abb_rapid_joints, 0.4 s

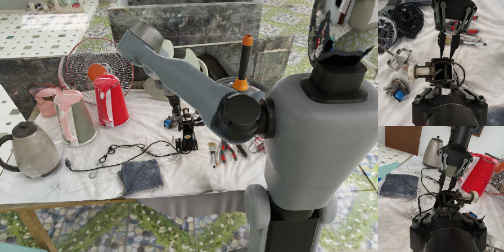R joints -19 83 -28 65 7 -3 -41, 503 264 149, 11 89 -44, 96 2 28, 21. L joints 124 45 -55 -82 -49 6 46, 502 337 152, 4 -17 -98, -100 -3 -4, 20. Camera -568 372 1040, 76 -5 -65, -7 -100 0
T_ROB_R: MoveAbsJ [-19.3,83.2,-28.0,65.4,6.7,-3.1,-40.7], vmax, fine, tool0;
T_ROB_R: g_MoveTo 20.7;
T_ROB_L: MoveAbsJ [123.9,44.6,-55.3,-81.6,-48.7,6.3,45.6], vmax, fine, tool0;
T_ROB_L: g_MoveTo 20.4;

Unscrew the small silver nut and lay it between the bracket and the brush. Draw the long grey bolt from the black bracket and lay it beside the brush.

T_ROB_R: MoveAbsJ [-19.2,83.2,-28.0,65.4,6.7,-3.0,-40.5], vmax, fine, tool0;
T_ROB_R: g_MoveTo 0.0;
T_ROB_L: MoveAbsJ [124.0,44.6,-55.4,-81.4,-48.7,5.8,45.8], vmax, fine, tool0;
T_ROB_L: g_MoveTo 0.0;
